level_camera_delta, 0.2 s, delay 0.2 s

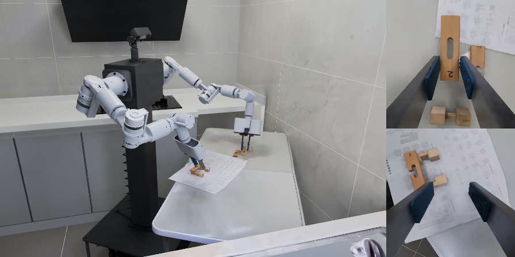R 31 690 1343, 35 89 30, 64 0 -76, 49. L 315 726 1635, -12 92 -38, -95 0 31, 27. Camera 778, 0 34 94, 100 0 0

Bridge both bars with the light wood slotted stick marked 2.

R502496502501500499498 L425491436500509500488
